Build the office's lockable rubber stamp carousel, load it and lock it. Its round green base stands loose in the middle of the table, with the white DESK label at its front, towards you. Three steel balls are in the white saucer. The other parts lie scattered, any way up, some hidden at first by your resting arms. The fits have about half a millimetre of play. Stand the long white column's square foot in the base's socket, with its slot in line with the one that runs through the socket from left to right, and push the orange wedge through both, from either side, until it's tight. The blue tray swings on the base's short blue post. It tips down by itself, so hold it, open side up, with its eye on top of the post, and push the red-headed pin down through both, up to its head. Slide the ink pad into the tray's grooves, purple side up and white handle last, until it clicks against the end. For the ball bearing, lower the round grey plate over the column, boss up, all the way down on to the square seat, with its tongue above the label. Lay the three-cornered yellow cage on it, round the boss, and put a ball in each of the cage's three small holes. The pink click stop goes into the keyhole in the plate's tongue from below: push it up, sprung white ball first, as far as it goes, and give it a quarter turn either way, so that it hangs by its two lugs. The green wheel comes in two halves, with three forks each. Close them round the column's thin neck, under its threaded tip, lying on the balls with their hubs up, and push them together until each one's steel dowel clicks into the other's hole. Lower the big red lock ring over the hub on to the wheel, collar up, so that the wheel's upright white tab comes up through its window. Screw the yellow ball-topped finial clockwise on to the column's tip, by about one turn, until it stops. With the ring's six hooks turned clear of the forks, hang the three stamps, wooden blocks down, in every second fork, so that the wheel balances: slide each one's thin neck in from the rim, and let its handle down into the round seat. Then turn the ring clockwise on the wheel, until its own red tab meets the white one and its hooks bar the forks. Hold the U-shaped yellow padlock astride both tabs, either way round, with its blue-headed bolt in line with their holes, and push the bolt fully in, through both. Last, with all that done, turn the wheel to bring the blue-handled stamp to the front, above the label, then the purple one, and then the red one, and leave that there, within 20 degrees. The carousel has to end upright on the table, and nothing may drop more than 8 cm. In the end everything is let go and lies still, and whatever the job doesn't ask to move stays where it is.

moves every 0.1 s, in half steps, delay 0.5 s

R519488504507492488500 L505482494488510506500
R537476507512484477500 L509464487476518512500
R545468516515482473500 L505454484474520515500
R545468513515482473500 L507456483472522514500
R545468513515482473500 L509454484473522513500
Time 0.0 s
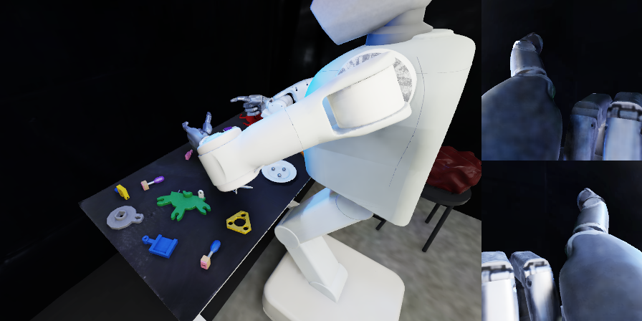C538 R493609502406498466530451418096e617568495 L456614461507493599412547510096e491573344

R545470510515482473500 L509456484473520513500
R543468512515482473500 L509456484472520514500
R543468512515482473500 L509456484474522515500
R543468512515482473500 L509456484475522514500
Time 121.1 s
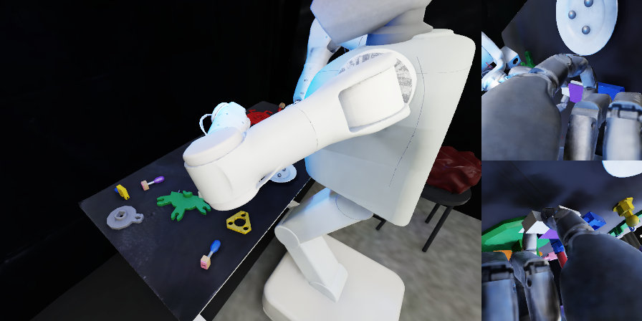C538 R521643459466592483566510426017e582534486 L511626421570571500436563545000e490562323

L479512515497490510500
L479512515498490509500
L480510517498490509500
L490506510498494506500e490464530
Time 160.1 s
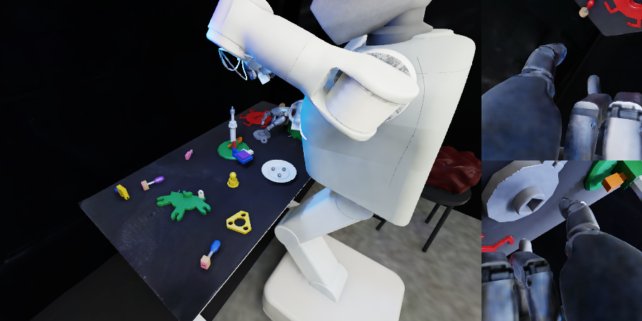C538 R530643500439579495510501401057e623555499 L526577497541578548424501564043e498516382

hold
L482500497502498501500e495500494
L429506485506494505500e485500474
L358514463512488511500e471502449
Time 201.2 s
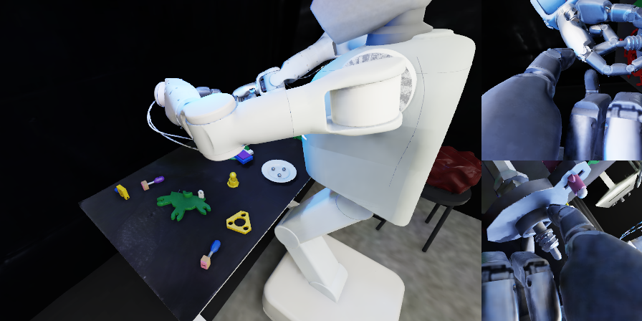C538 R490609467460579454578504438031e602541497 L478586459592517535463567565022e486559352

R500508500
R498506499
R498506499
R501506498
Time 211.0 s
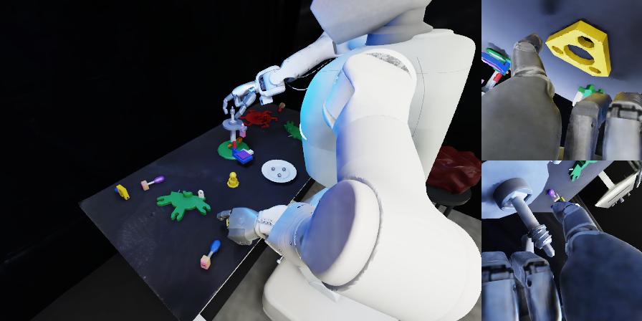C538 R490607466460579454578504438042e602540497 L498650358494586550401500489093e532552279

L499506502
L500506503
L499506504
L498506503
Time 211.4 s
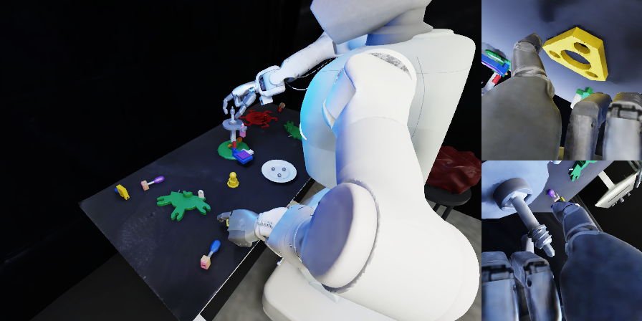C538 R490607466460579454578504438042e602540497 L498651358494586550401500489093e532553280

L499506502500500503500
hold
L499504502
L499506504
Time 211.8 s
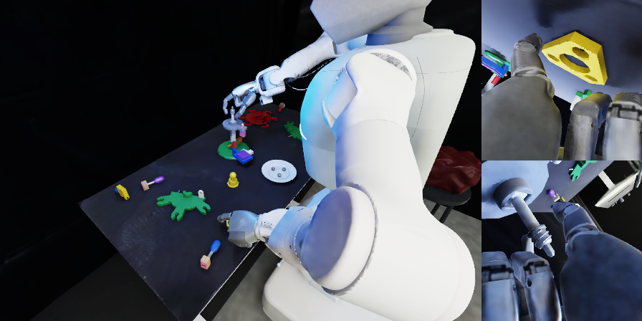C538 R490607466460579454578504438042e602540497 L498652358494586550401500489093e532554280

L500504503
L499504502
L500504500
L500502500500500500493e490498503
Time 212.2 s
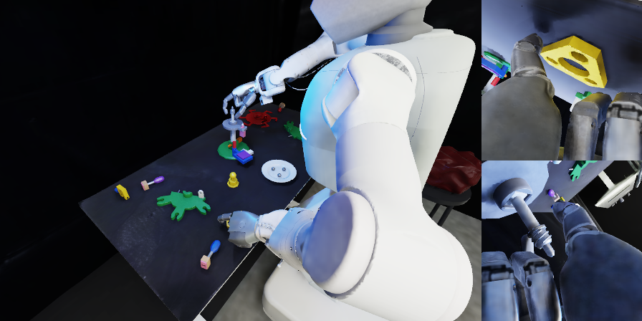C538 R490607466460579454578504438042e602540497 L498654359493586550401499489093e533556280

L500500500500500500493e488496503
L497500500500500500491
L500500500498500499494
L498500499498500499492
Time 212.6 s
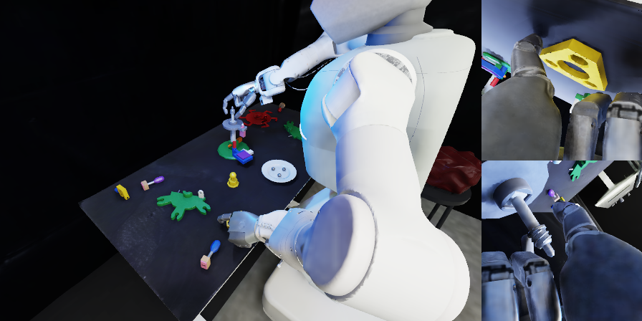C538 R490607466460579454578504438042e602540497 L497654359493586550401498488093e533557280

L501500498498498499494
L502496497500498500460
hold
L500500500500500500505
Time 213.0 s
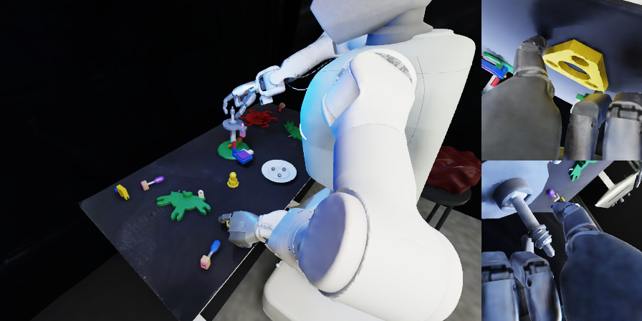C538 R490607466460579454578504438042e602540497 L498654359493586551401498489084e532557280

L500500500500500500505
L500500500500500500505
hold
hold
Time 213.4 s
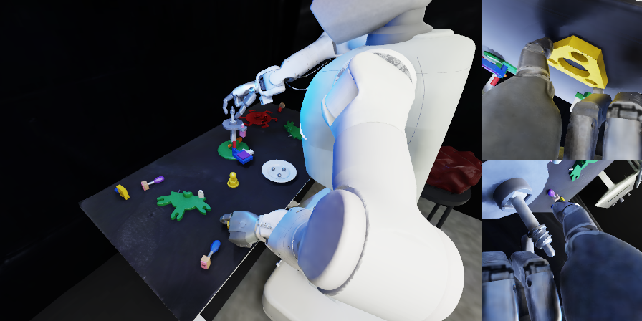C538 R490607466460579454578504438042e602540497 L498654359493586550401499488073e531556280

hold
hold
hold
L500500500500500500460
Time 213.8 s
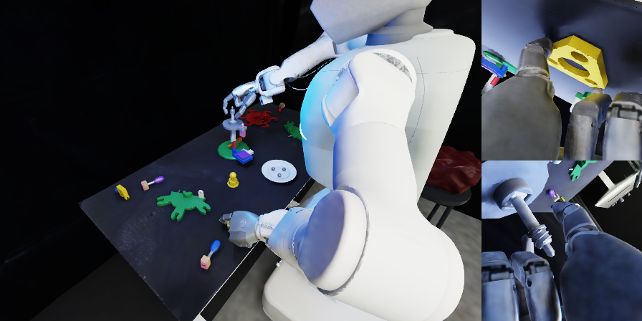C538 R490607466460579454578504438042e602540497 L498654359493586551401499488073e531556280

L500500500500500500460
L500500500500500500460
L500500500500500500460
L500500500500500500460
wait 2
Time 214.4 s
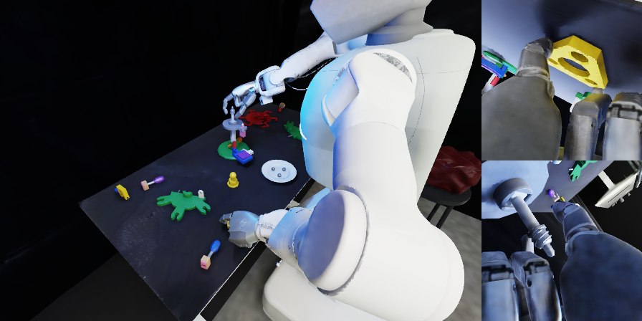C538 R490607466460579454578504438042e602540497 L498654359493586551401499488073e531556280

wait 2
R500476500 L500476500
R500450500 L500452503
R499440502 L501440518500510500490
R500442503 L499432532498520499490e512452491
R502468501 L503462520498514499490e519476491
R500492500 L503492500
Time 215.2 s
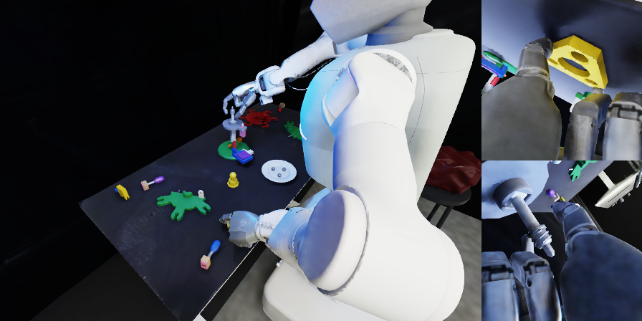C538 R490606466460579454578504438042e602540497 L498653359493586551401499488073e531555280

hold
hold
hold
hold
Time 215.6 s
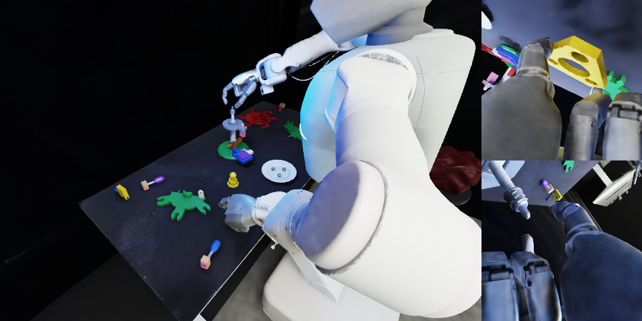C538 R490595466460579454578504438042e605535498 L497640363497586551400499496073e530546279

R499500504501496498500e500498500
R501496516503490500500e502496501
R506490529504480498500e504492501
R512484541504474495500e504490501
R520480547500472493500e506488499
R529478548499474492500e506488499
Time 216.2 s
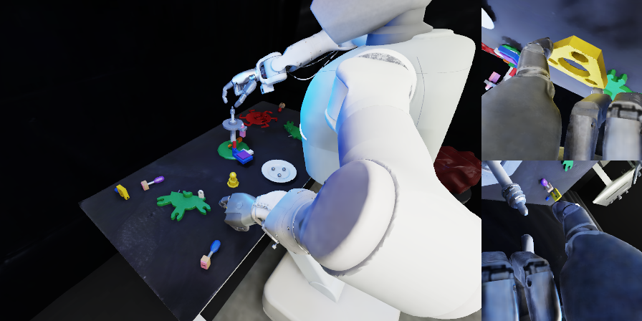C538 R490595466460580454579504439042e605534498 L497640363497586551400499496073e531545279

R532474544496478492500e507488500
R528476536495482494500e504492501
R518484523496490495500e503496500
R507494508e500498500
